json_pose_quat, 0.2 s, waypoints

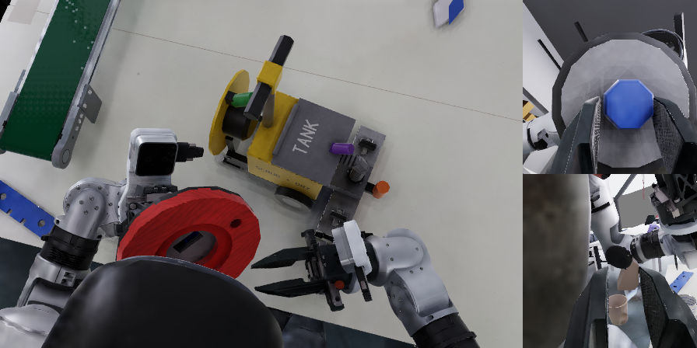R 124 -29 205, -37 90 24, 89 42 -17, 20. L 147 57 319, -19 -54 82, -36 82 45, 34. Camera 83 -36 761, 27 7 -96, 24 -97 0
{"right": {"position": [0.124, -0.029, 0.205], "rotation": [0.692, -0.387, -0.479, -0.377], "gripper": 0.020}, "left": {"position": [0.147, 0.057, 0.319], "rotation": [0.942, 0.264, -0.144, 0.150], "gripper": 0.034}}

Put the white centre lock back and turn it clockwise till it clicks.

{"right": {"position": [0.132, -0.045, 0.178], "rotation": [0.554, -0.361, -0.639, -0.393], "gripper": 0.019}, "left": {"position": [0.153, 0.056, 0.293], "rotation": [0.920, 0.328, -0.061, 0.205], "gripper": 0.020}}
